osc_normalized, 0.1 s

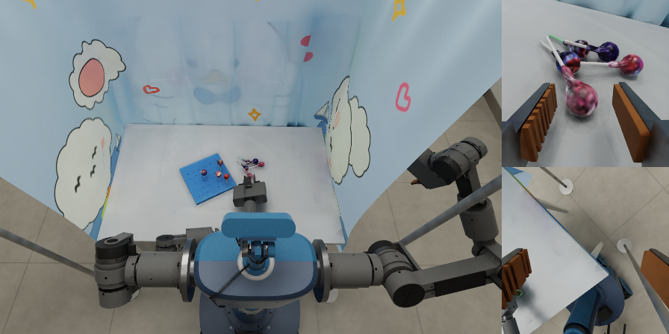R 300 -494 382, 30 1 -95, -67 -71 -22, 68. L 461 9 42, 92 0 -40, 9 -98 20, 35. Camera -174 26 1229, 50 -2 -86, 0 -100 2

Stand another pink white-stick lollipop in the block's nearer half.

[0.000, 0.000, 0.000, 0.000, 0.000, 0.000, -1.00, 0.022, -0.003, -0.028, 0.000, 0.000, 0.000, -0.02]
